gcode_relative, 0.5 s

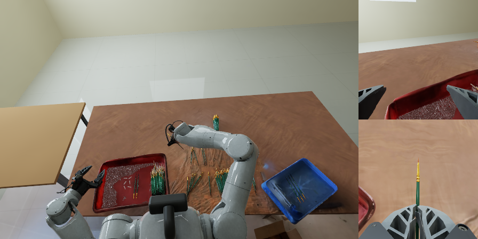R 543 -32 171, 47 24 -85, 60 -79 11, 4. L 357 409 217, 89 -35 -28, -37 -93 -1, 79. Camera -120 -42 1152, 65 -3 -76, -8 -100 -3

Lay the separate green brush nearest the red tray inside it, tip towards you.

T1 G91 G1 X-119.0 Y174.5 Z0.2 A-10.7 B-5.6 C45.5 S0.0
